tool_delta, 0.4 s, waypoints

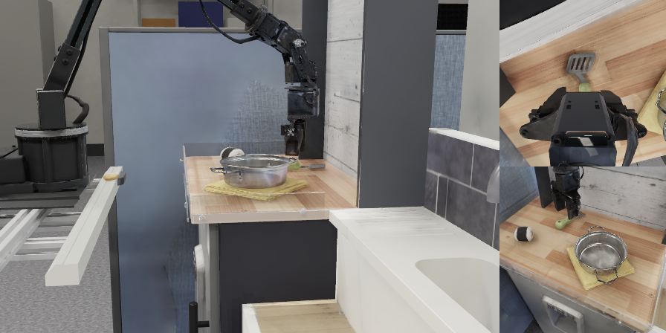R 74 140 890, 2 100 1, -24 1 -97, 43. Camera 178, 0 19 98, 100 0 0

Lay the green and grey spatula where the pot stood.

R497504524499498500501
